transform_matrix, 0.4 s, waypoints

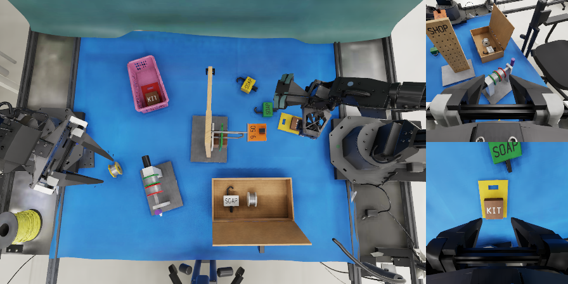R 81 -280 62, 1 1 -100, 97 -25 1, 50. L -94 213 248, -31 -84 -44, -94 35 1, 43. Camera -132 -15 771, 19 0 -98, 2 -100 1
right matrix: 0.253 0.968 0.007 0.081 0.968 -0.253 0.005 -0.280 0.007 0.006 -1.000 0.062; gripper: 0.050
left matrix: -0.145 -0.938 -0.315 -0.094 -0.412 0.347 -0.843 0.213 0.900 0.008 -0.437 0.248; gripper: 0.043

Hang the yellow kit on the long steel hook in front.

right matrix: 0.253 0.967 -0.003 0.074 0.967 -0.253 0.022 -0.281 0.021 -0.009 -1.000 0.017
left matrix: -0.145 -0.938 -0.315 -0.094 -0.412 0.347 -0.843 0.213 0.900 0.007 -0.437 0.248
